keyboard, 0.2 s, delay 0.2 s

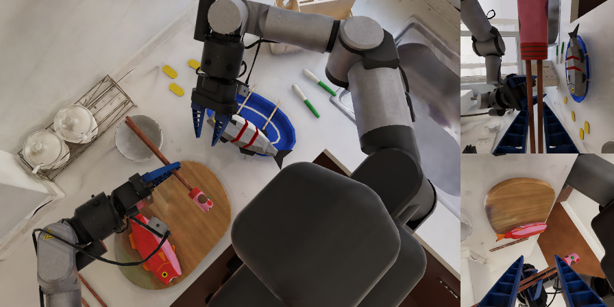R -58 846 218, -20 60 -77, 77 -39 -51, 45. L -127 827 143, 80 17 57, -12 98 -12, 17. Camera 1240, 0 98 21, 100 0 0

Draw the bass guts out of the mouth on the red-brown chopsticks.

R> a11 r12 w7 k7 e6 l4 x1 L> x7
